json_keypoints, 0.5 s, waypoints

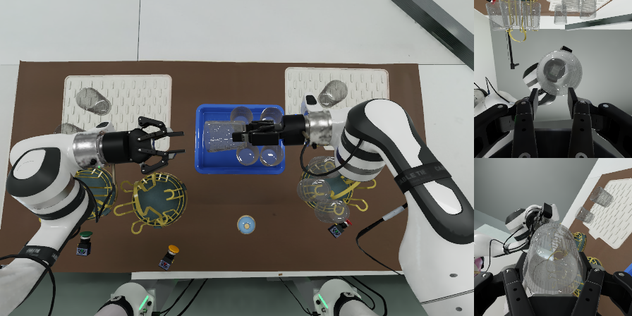R 574 -8 306, -3 99 -10, 47 -8 -88, 68. L 550 127 315, 10 -99 -8, 100 10 1, 40. Camera 449 -1 856, 12 -2 -99, -1 -100 2
{"right": {"points": [577.3, -127.5, 318.3, 553.5, -4.7, 345.0, 595.1, -11.5, 267.3]}, "left": {"points": [538.3, 245.6, 324.8, 579.8, 129.5, 315.2, 519.9, 123.7, 314.5]}}

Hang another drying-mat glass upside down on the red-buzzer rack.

{"right": {"points": [449.5, -282.0, 404.1, 434.2, -178.7, 340.3, 458.3, -206.0, 308.5]}, "left": {"points": [605.2, 381.9, 313.7, 646.7, 296.9, 234.1, 587.4, 290.3, 232.6]}}
